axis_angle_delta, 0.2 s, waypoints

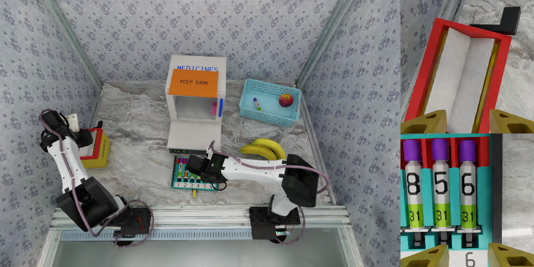R 155 -50 89, 31 -1 -95, -6 -100 -1, 27. L 270 474 196, 50 18 -85, 34 -94 0, 29. Camera -161 -1 978, 50 0 -86, -1 -100 0

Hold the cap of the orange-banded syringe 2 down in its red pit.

right position: 0.2 -0.1 0.1; rotation: -0.38 -0.91 -0.14 0.7; gripper: 2.7
left position: 0.0 0.0 0.0; rotation: 0.02 0.00 1.00 0.1; gripper: 2.8
